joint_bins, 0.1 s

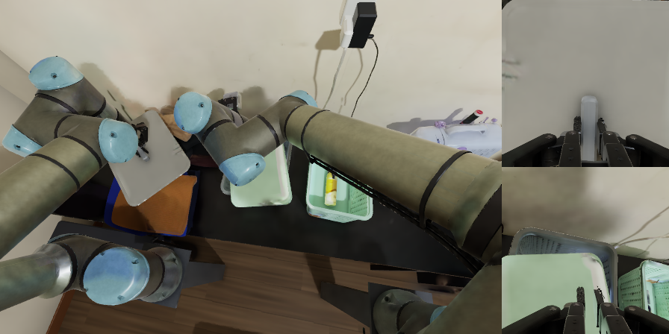R joints 136 -68 97 -126 -120 218, 436 101 250, 42 -28 -86, 5 -94 33, 12. L joints 87 -108 131 -115 -91 -51, 340 460 249, 0 -1 -100, -74 67 -1, 18. Camera 70 10 835, 40 14 -91, 16 -98 -8

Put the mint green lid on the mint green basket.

131 128 133 133 118 134 34 128 128 128 128 128 128 0
